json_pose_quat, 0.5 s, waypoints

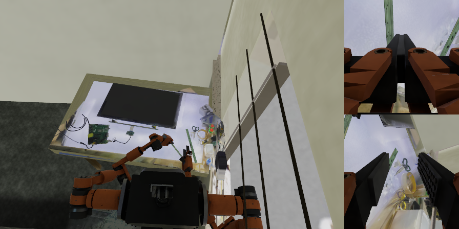R 413 -119 128, 94 2 -35, 33 -44 84, 34. L 495 -13 51, 29 -36 -89, 55 -69 46, 0. Camera -130 -39 1408, 55 2 -84, 4 -100 0
{"right": {"position": [0.413, -0.119, 0.128], "rotation": [0.293, 0.694, 0.441, 0.488], "gripper": 0.034}, "left": {"position": [0.495, -0.013, 0.051], "rotation": [0.226, 0.917, 0.319, 0.080], "gripper": 0.000}}

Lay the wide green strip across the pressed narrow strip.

{"right": {"position": [0.409, -0.152, 0.081], "rotation": [0.170, 0.829, 0.200, 0.494], "gripper": 0.036}, "left": {"position": [0.496, -0.015, 0.053], "rotation": [0.228, 0.917, 0.318, 0.081]}}
